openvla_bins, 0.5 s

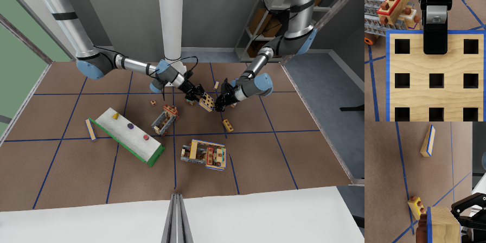R 127 -141 710, 78 48 40, 58 -29 -76, 44. L 205 -96 748, -58 29 76, 24 -83 50, 31. Camera 809, 5 -42 -91

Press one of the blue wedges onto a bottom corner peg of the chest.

128 127 128 128 128 128 11 131 126 124 129 127 128 122
